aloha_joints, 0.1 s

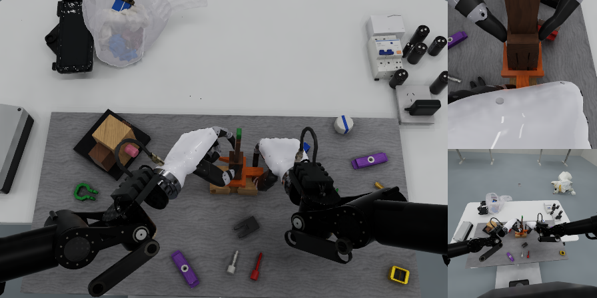R joints 92 -13 -37 87 -30 -26 -29, 436 -50 111, -2 65 -76, 100 -1 -4, 17, tips -55 116 184, -63 160 203, -63 120 151, -83 124 141, -103 129 132. L joints -58 19 -4 -88 60 29 25, 439 -14 185, 2 -90 -44, 100 1 4, 26, tips 36 114 188, 39 177 198, 43 127 147, 64 131 139, 85 135 132. Camera 150 3 977, 36 1 -93, 2 -100 0
[-1.005, 0.328, -0.077, -1.534, 1.052, 0.503, 0.440, 0.29, 0.036, 0.114, 0.188, 0.039, 0.177, 0.198, 0.043, 0.127, 0.147, 0.064, 0.131, 0.139, 0.085, 0.135, 0.132, 1.605, -0.235, -0.647, 1.515, -0.522, -0.456, -0.504, 0.19, -0.055, 0.116, 0.184, -0.063, 0.160, 0.203, -0.063, 0.120, 0.151, -0.083, 0.124, 0.141, -0.103, 0.129, 0.132]

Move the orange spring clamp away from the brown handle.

[-1.001, 0.326, -0.073, -1.530, 1.053, 0.501, 0.446, 0.00, 0.036, 0.114, 0.188, 0.039, 0.176, 0.198, 0.043, 0.127, 0.147, 0.064, 0.131, 0.139, 0.085, 0.135, 0.132, 1.599, -0.231, -0.651, 1.511, -0.525, -0.457, -0.501, 0.00, -0.055, 0.116, 0.184, -0.063, 0.160, 0.203, -0.063, 0.120, 0.151, -0.083, 0.124, 0.141, -0.103, 0.129, 0.132]
